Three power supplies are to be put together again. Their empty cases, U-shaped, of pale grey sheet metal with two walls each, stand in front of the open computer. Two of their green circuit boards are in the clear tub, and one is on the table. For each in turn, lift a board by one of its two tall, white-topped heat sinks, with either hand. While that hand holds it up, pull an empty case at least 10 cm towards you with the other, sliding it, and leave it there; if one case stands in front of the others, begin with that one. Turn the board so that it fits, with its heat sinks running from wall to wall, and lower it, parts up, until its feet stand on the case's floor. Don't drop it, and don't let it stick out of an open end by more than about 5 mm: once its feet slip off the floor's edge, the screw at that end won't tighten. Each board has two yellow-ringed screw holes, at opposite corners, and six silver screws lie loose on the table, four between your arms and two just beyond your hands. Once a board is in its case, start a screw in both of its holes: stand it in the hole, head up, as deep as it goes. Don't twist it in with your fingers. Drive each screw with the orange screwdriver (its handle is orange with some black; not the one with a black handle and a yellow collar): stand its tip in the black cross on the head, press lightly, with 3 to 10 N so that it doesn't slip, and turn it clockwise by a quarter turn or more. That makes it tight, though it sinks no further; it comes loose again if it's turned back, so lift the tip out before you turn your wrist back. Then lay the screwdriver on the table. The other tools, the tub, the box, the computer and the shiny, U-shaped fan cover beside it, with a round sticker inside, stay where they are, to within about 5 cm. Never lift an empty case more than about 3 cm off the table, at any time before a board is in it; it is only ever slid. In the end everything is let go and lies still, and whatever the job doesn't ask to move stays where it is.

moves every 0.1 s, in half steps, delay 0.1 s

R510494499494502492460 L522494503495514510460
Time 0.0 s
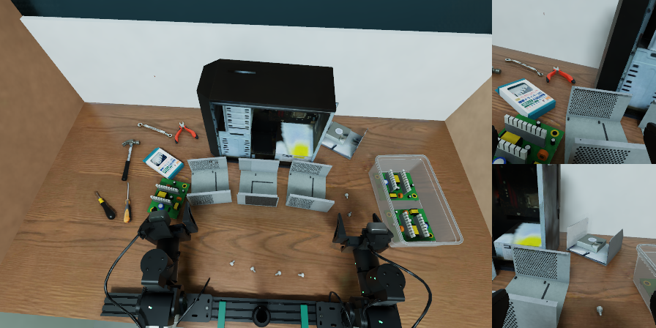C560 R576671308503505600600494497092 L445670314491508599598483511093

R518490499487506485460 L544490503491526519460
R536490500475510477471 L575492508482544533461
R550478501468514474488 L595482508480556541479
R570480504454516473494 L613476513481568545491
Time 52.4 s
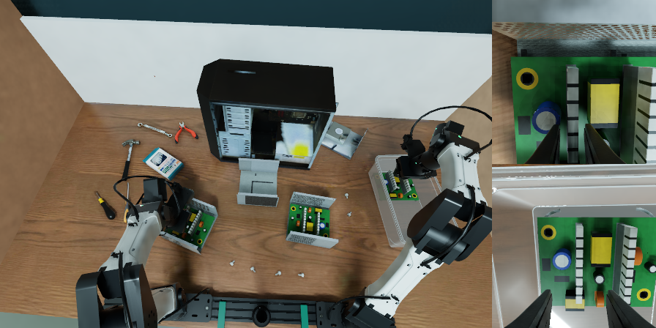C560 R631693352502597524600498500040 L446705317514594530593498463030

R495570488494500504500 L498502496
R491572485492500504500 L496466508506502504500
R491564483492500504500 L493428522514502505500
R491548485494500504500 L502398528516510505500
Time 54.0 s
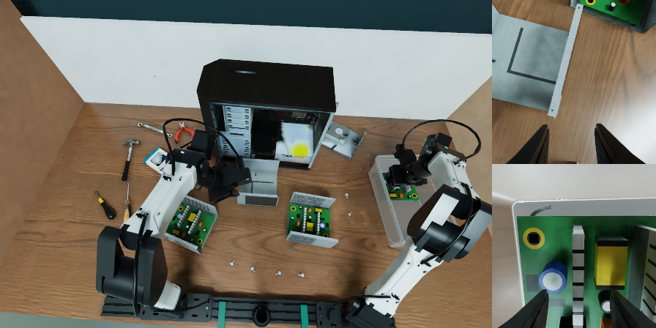C560 R630706350500598521600500500040 L495680329558581502509496401030

L568526528511536481500
L544518525509522487500
L525516519506512492500
L515504515506508494500
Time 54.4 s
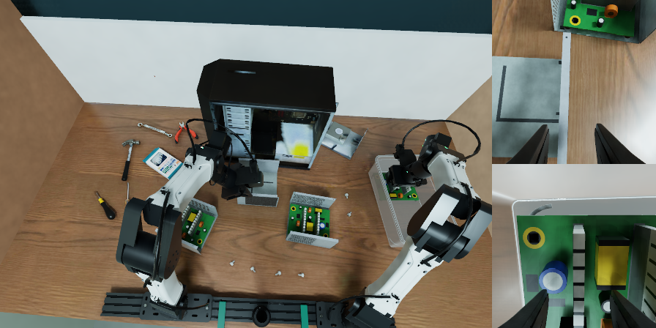C560 R630706350500598521600500500040 L503687332563578495496497400030

L509498512506506496500
L508494508504506496500
L506494508504504498500
L506496508504504498500
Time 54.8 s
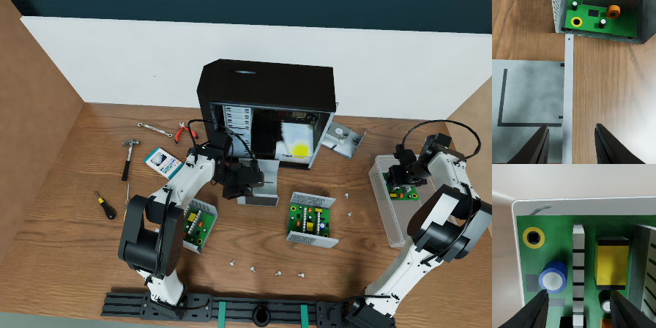C560 R630706350500598521600500500040 L503687332563577495495498400030

L507496510504504498500
L507494510504504498500
L504494508
L502496502
hold
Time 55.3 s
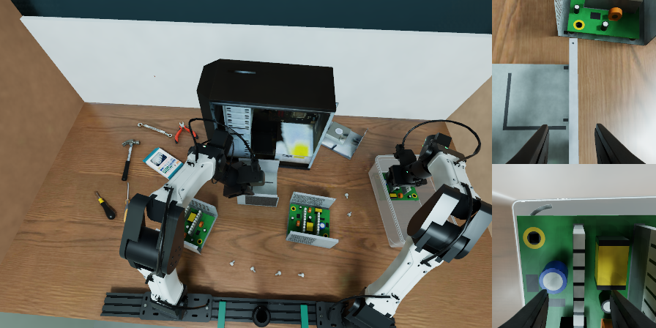C560 R630706350500598521600500500040 L504687333564577496494500400030

hold
hold
R500500500500500500494 L502512500502500498500
R500500500500500500494 L504524500
R500500500500500500488 L504538494500500498500
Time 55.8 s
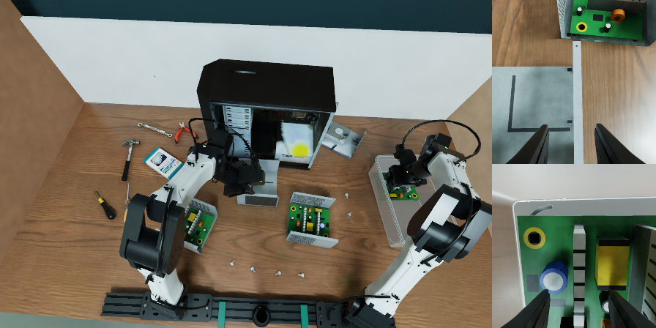C560 R630706350500598521600500500036 L505686335565576499493504400030

R500500500500500500488 L499556482494500498500
R500500500500500500488 L495558478492498500500
R500500500500500500488 L493554478490498503500
R500500500500500500488 L493542480490498503500
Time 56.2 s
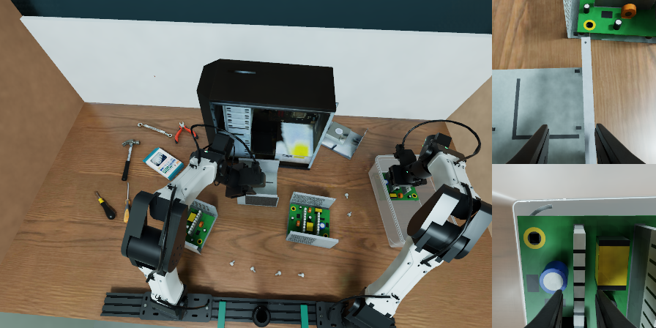C560 R630706350500598521600500500017 L506692335566575500493506400030

R500500500500500500491 L493538482492498502500
R500500500500500500493 L493532480492498502500
R500500500500500500495 L491532481490498505500
R500500500500500500495 L489532481490498507500
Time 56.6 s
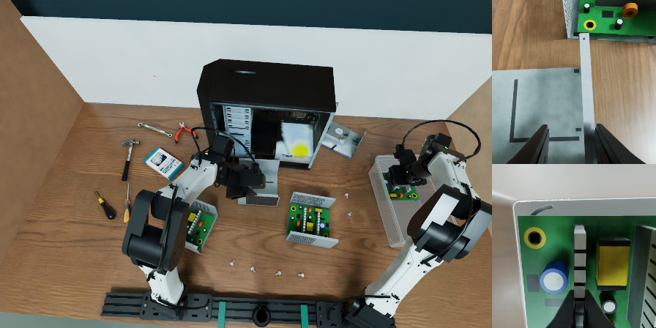C560 R630706350500598522600500500006 L506692335568574500492507401030

R500500500500500500495 L489532481490496507500
R500500500500500500495 L489532481490496507500
R500500500500500500504 L489532481490498507500
L487532481490496509500
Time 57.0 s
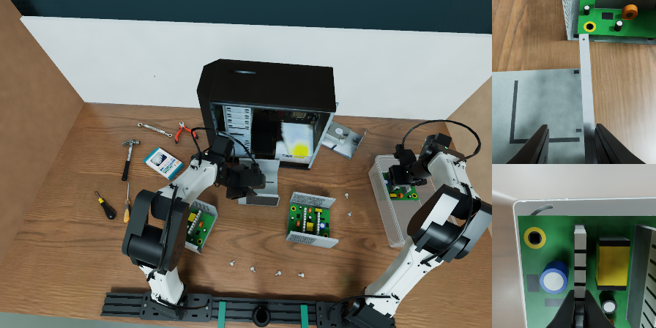C560 R630706350500598522600500500006 L506692335569573500492507401030

L487532481490496509500
R505456512508500496500 L487532481490496509494
R511414521514500491500 L487532481490496509494
R509388521514502491500 L485532483491496511488
R512366525517502489500 L485532485491496513488
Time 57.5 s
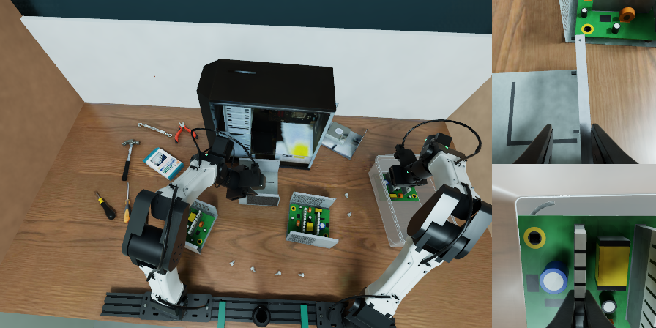C560 R629704348498598518600502500006 L507692334570572498492506400021

R514356529517502489500 L483532489493496512489
R508356526514502491500 L483530491495496512492
R508356526515502491500 L484530493495496512494
R506368528517502489500 L484530495495494512495
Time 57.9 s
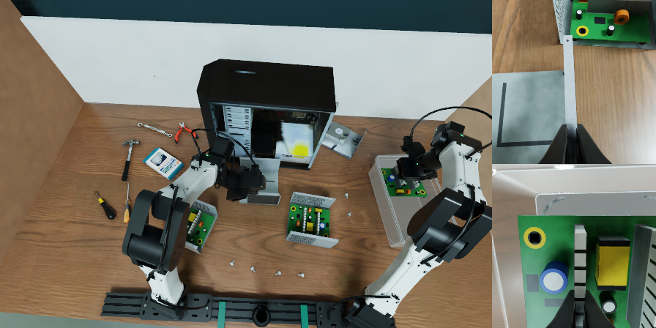C560 R630688349498598519600502500006 L507693334570572497491504400007

R501398524514502491500 L484528495495496512495
R499420520512502493500 L484528495497496512500
R503456512508500496500 L484528495497496512500
R504480502504500498500 L484528493495496512500
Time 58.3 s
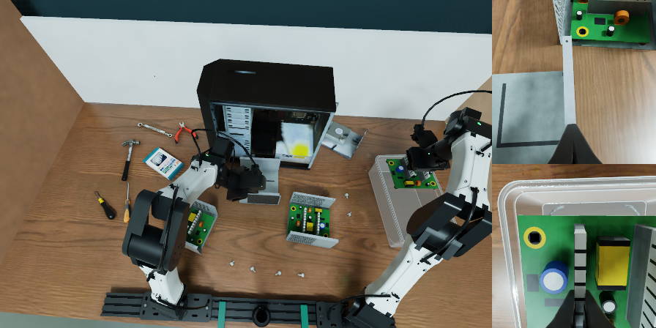C560 R631680350499598520600501500006 L507692334570571497491505400000

R504482500 L484528493495496512504
R504476502506500496500 L484528495495496512500
R500474502506500496500 L484528495495496512500
R500474502506500496500 L484528493495496512500
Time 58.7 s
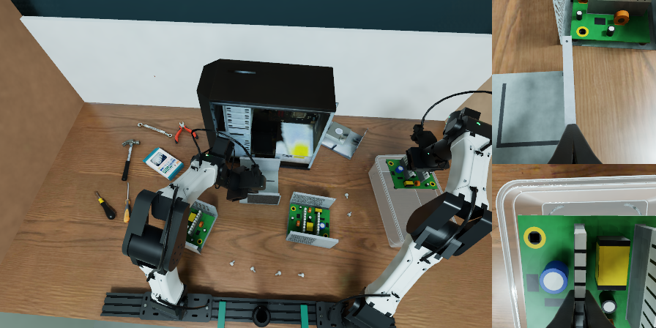C560 R631681350498598519600502500006 L507692334570571497491505400000

R502474502506500496500 L486528495497496512500
R502472502506500496500 L486528493495496512500
R502472502506500496500 L484528493495496512500
R502472502506500496500 L484528495495496512500
R504474502506500496500 L484528495495496512500
R504474502506500496500 L484528495495496512500
R502474502506500496500 L484528495497496512500
R502476502506500496500 L486528495497496512500
R502478502506500496500 L484528493495496512500
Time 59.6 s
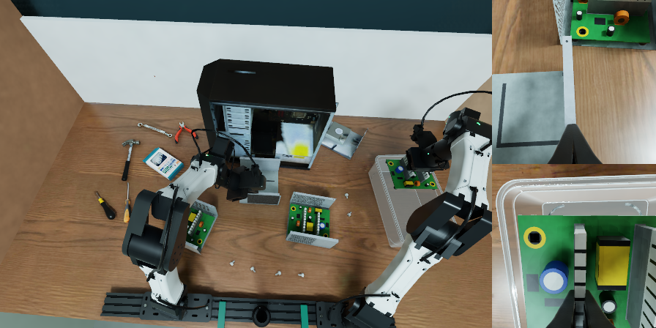C560 R631680350498598519600502500006 L507692334570571497491505400000

R502480502 L484528493495496512500
R502484502 L484528495495496512500
R502492502 L484528495495496512500
L484528495497496512500
